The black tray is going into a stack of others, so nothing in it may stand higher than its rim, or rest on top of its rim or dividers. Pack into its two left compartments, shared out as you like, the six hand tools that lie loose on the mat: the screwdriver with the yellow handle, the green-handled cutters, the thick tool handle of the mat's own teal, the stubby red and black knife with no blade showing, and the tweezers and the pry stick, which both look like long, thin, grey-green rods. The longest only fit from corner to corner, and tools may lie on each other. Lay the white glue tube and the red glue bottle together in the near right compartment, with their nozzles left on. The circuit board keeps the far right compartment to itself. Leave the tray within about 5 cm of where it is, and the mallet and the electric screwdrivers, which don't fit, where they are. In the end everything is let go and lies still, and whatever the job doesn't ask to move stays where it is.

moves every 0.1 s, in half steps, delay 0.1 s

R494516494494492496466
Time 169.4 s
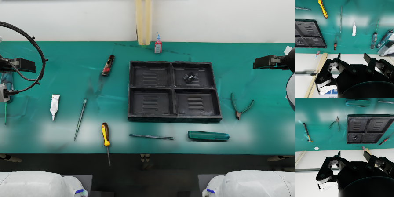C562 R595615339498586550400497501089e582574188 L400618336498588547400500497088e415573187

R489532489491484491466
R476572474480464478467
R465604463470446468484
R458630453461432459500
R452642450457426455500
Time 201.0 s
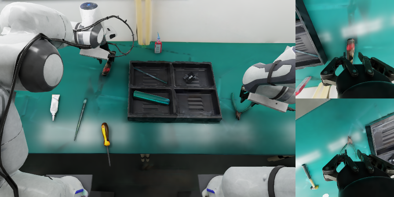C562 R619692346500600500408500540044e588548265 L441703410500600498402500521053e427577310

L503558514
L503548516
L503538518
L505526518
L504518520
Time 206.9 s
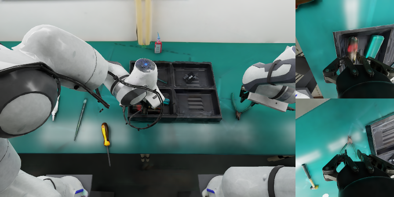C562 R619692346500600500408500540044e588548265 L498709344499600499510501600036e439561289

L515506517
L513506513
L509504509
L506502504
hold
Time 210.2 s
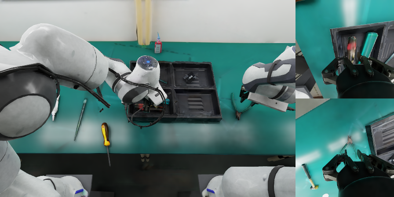C562 R619692346500600500408500540044e588548265 L500704347500600501508499600037e438560286

L379396478500428500500
L330448469500410500500
L305486460498402498500
L299504460498398498500
L304508462500398496500
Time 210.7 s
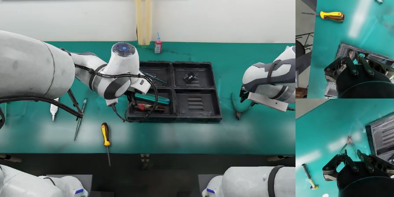C562 R619692346500600500408500540044e588548265 L473689343498600499455500589027e427550266

L312504467502396496500
L318500470504398496500
L320500472504398496500
L320500472506398496500
L339518477506406496500
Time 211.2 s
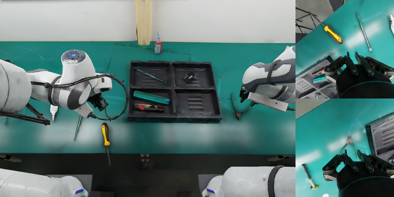C562 R619692346500600500408500540044e588548265 L436692336498600498410499543027e420547255

L361536481506414496500
L405540488504442498500
L436540497502468498500
L469528508502486498500
L487520515
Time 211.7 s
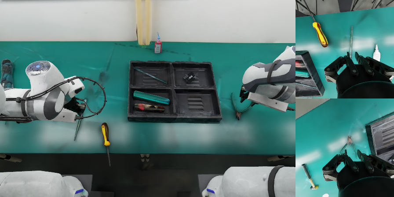C562 R619692346500600500408500540044e588548265 L417697331500600500400500507027e418547253

L495514518
L497510518
L497508518
L497508516
L497506514
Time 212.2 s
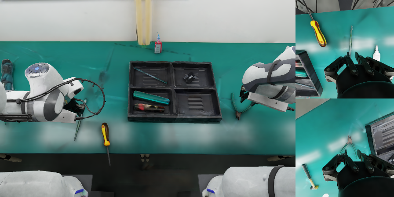C562 R619692346500600500408500540044e588548265 L416698332500600501400500507027e417547255

L497504512
L499502508
hold
hold
L500496498
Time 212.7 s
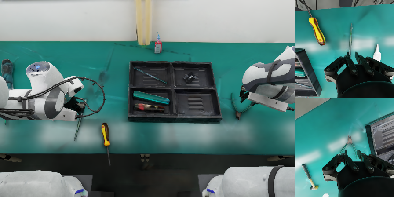C562 R619692346500600500408500540044e588548265 L416699334500600500400500506027e417547258

L500496496
L500496496
L500496496
L500496496
L500496496
L500496496
L500496496
L501512508500502500500
L501526518
L502540522
L502554522498504500500
L500562520
L501562516
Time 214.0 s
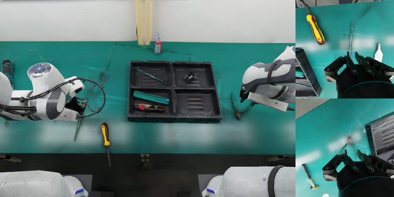C562 R619692346500600500408500540044e588548265 L416703335500600501400500506027e417548263

L499554514
L499546512
L497536512
L497528512
L497524510
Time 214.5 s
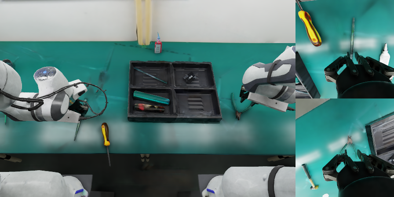C562 R619692346500600500408500540044e588548265 L417709336501600500400501508027e416550271

L497520510
L497518508
L497518508
L497516508
L497516508
L499516508
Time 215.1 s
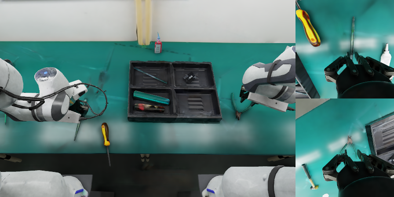C562 R619692346500600500408500540044e588548265 L416710336500600500400500508027e416551274

L499514508
L500512506
L500506504
hold
hold
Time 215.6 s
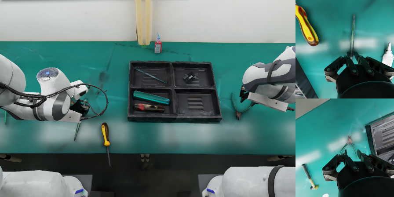C562 R619692346500600500408500540044e588548265 L416712337500600499400500508027e415552276

L500496498
L500496498
L500496498
L500496498
L500496498
L500496498
L500496498
L500496498
L500498496
L500500496
L500500496502500500472
L500500496500500500472
L500500496500500500473
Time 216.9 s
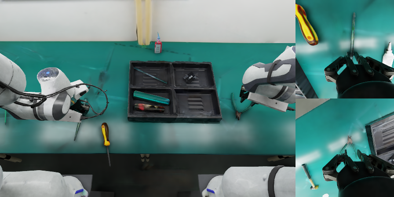C562 R619692346500600500408500540044e588548265 L416712338500600500400500508012e415552277

L500500494500500500488
L500500494500500500488
L500500494500500500488
L500500494
L500500494
L500500494
L500500496
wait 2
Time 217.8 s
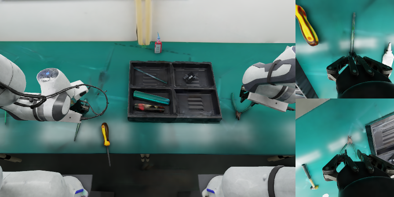C562 R619692346500600500408500540044e588548265 L416712337500600500400500508012e416551275

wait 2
L500482500
L500462500
L500412500500508500490
L500366502500516500490
L532350521500544500490
L565350539502568498490
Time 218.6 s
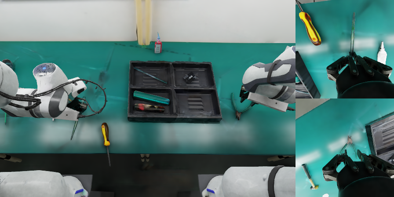C562 R619692346500600500408500540044e588548265 L415700337499600499401499514012e416549266

L613394565502586496490
L648442586500594494490
L667482599496596496490
L672506608492596495490
L674518614490598495490
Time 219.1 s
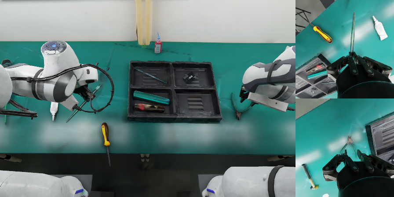C562 R619692346500600500408500540044e588548265 L436684348498600504423496564012e420547256

L671524620490598497490
L671524622490598497490
L669524622490600499490
L669522622492600499490
L671520622492600499490
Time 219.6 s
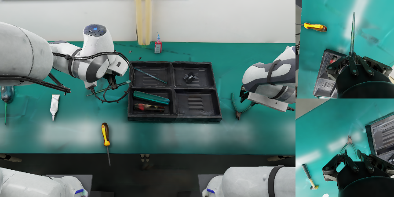C562 R619692346500600500408500540044e588548265 L465684366499600503474497597012e426552275

L673522620492600499490
L673522618492598499490
L673532618492598499490
L673542618492598499490
L650548602492578499490
